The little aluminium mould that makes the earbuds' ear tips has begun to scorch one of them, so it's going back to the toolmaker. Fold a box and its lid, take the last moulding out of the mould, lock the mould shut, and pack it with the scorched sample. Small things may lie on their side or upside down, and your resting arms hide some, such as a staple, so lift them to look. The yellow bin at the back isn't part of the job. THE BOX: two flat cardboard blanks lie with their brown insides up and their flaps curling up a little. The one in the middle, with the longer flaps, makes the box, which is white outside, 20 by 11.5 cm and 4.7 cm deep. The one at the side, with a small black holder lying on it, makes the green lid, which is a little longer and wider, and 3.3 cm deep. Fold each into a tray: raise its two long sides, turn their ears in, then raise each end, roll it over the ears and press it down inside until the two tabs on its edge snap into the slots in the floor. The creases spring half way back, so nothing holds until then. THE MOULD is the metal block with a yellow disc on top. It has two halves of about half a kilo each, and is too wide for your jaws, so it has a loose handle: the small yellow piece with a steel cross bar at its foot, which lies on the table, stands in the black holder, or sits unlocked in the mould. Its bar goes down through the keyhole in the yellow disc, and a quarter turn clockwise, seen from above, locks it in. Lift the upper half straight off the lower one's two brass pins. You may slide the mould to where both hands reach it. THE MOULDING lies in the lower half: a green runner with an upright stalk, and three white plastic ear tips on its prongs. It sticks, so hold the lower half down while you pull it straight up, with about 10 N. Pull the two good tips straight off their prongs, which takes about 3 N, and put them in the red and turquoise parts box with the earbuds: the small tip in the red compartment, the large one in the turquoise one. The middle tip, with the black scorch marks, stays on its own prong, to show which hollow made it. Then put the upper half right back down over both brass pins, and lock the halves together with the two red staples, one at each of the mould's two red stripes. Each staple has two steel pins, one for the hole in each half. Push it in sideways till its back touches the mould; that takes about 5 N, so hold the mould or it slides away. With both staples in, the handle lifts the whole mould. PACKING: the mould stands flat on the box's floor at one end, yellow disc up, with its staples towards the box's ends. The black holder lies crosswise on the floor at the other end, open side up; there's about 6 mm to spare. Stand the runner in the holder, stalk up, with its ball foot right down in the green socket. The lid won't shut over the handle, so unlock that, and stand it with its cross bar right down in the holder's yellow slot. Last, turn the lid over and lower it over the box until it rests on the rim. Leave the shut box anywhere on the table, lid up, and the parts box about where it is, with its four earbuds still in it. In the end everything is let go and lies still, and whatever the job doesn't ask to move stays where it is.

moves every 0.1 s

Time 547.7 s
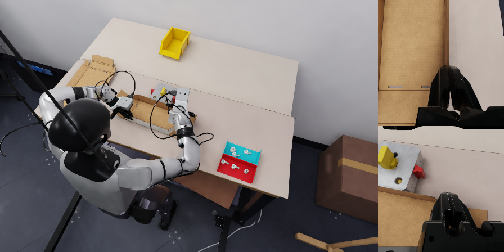C560 R491719404513572568598500481000e497687329 L435727391554581478464499407003e379669374

R512528514 L498500503
R505527499 L499501503
R496515483 L499501503
R487506474 L499500503
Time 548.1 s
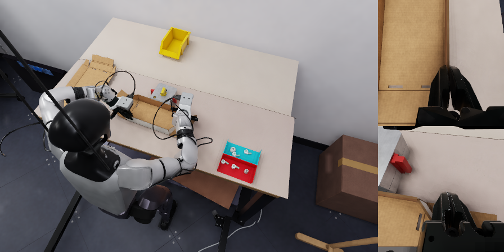C560 R494729402516574566598498478000e496689329 L435727391554581478464499407003e379669374

R480491471502497500500 L498500503
R479482471503498501500 L498501502
R480467472503498501500e507503477 L499500502
R480457472503498501500e507499482 L499500502
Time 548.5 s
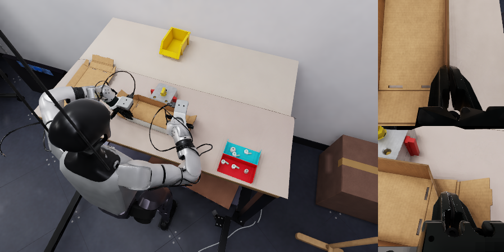C560 R489724392517573566598498478000e499690319 L435727391554581478464499407003e379669374

R501459474503500509500 L499500502
R523469472502502516500 L499500502
R544483473502504524500 L499500502
R550488477503505528500 L499500502
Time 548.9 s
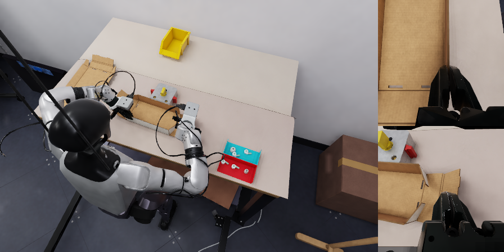C560 R499715382505575566596516475000e503686309 L435727391554581478464499407003e379669374

R544505484503507528500e501497481 L499500502
R529518490503507526500e496510494 L499500502
R510536497502506521500 L499500502
R502546499500505517500 L499500502
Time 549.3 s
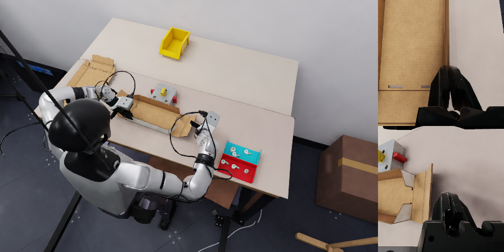C560 R507721379489573568586542469000e503687306 L435727391554581478464499407003e379669374

R497534501500503510500 L499500502
R500518498499502504500 L499500502
R501504498 L499500502
R500502498 L499500502
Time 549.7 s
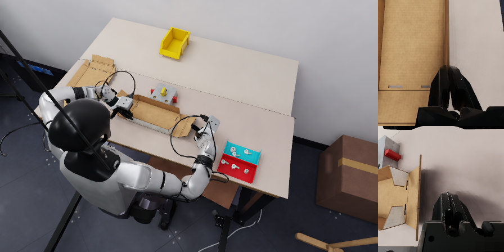C560 R506729379484572568581549467000e501690307 L435727391555581478464499407003e379669374

R500502498
R500502498
hold
hold
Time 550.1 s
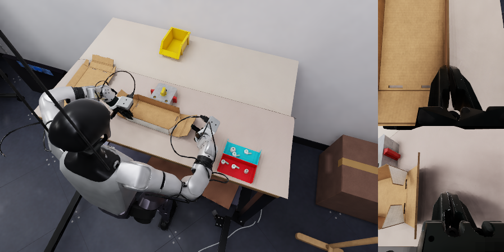C560 R506729379484572568581549467000e501691307 L435727391555581478464499407003e379669374

hold
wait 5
R484500506500500500514
R469502512500500500508
R460496516501499501515
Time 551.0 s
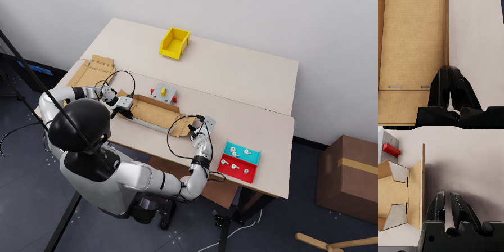C560 R501731381485572567580549465010e500693307 L435727392555581479464500407003e379669374

R463490516502499502509
R470485512502498503523
R475480511503498503518
R484477508503498503530e494506509
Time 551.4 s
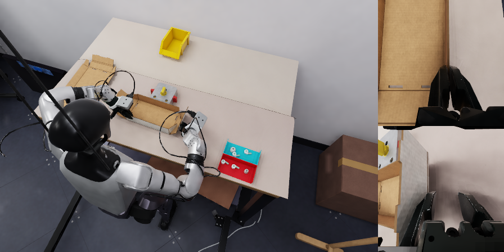C560 R493728384484572567579550465033e498696309 L435727392555581479465500406003e379669374

R489476506503498503522e495506509
R484481508503497503513
R480487509502498501500
R475493511502498501500
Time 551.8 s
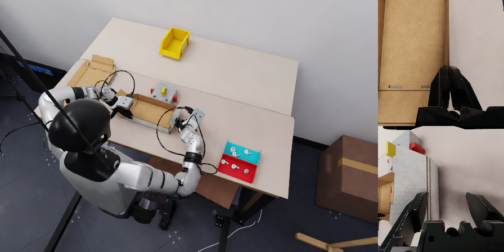C560 R489723386482571568578553466055e495698312 L435727392555581480465500406003e379669374

R474495511502498501500
R476497510502497501485e485513512
R477497508502497501485e484513512
R481498507501497499482
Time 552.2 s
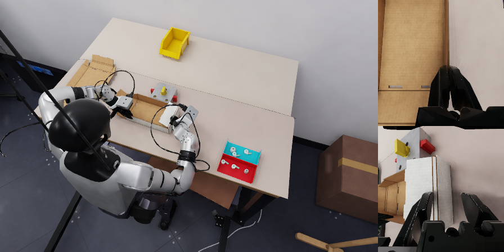C560 R482723389480570569576555466039e491702315 L434727392555581480465500406003e379669374

R484499505500497495490
R486503503498498485493
R489506501496500476500
R492508500495500469493
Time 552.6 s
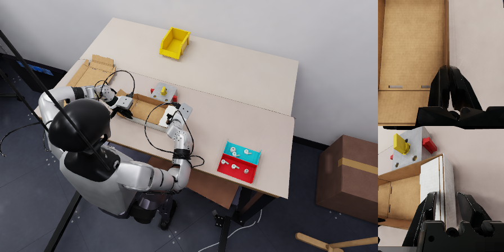C560 R480723390490572568582545465030e489703317 L434727392555581480465500406003e379669374

R494510499494500468494e485507512
R497512499494499472495e487506509
R499513498495499476500
R500512499497499479500
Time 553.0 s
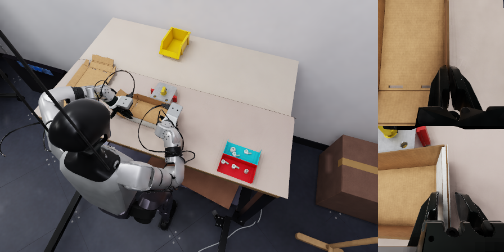C560 R479728390515576563592512463024e484705320 L435727392555581480465500406003e379669374

R498511500498499482500
R501507499499500488490
R505505497499500493490
R506504497499500496480
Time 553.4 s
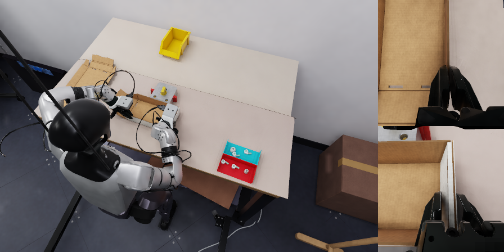C560 R479730390522574563593503465012e483706320 L435727392555581480465500406003e379669374

R507504496499501496484
R504503497499501497492
R503503497499501498492
R503503497499501498492
R503503497
R503503497
R503503497
R503503497
R503503497
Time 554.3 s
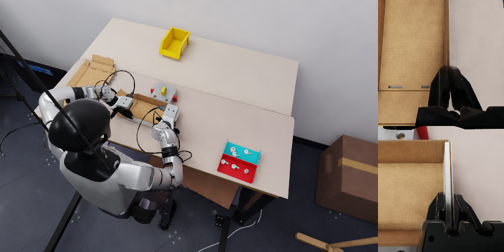C560 R479730390523574563593502465009e484706320 L435727392555581480465500406003e379669374

R503503497 L500500499499500500516
R503503497 L500500499500500500516
R503503497 L500500499500501500512
R503503497498501498492
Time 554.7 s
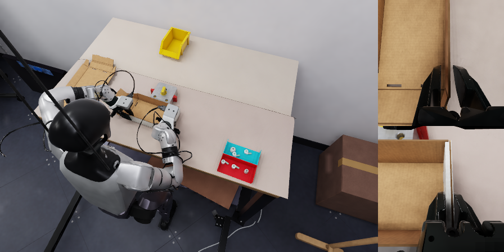C560 R479730390523574563593502465008e484706320 L434728392554582480466500406017e379669374

R503503497498501497492
R503503497498501498492
R503503497
R503503497498501498492 L494484502
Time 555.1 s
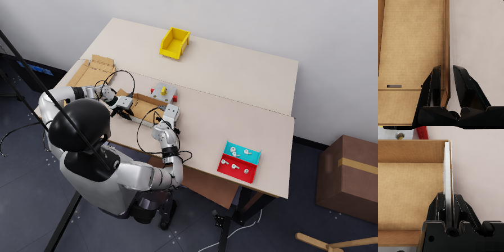C560 R479730390523574563593502465008e484706320 L434727392554581480466500406017e379669374

R503503497499501497492 L487469505
R502503498 L483468504500488497482
R503503498 L485478499499476494482
R503503497 L487487494499465491493
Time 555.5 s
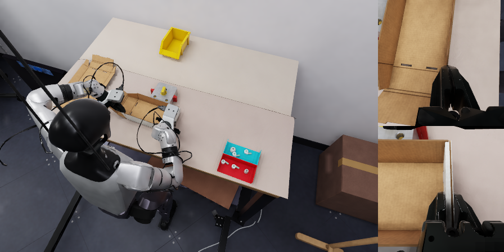C560 R479730390523574563594501465008e484706320 L428719395558581489477502403000e372663370

R502503497 L489491491498461490500
R502503498 L488493491498459489500
R502503497 L488494491498459489500
R502503497 L488494492499458489500
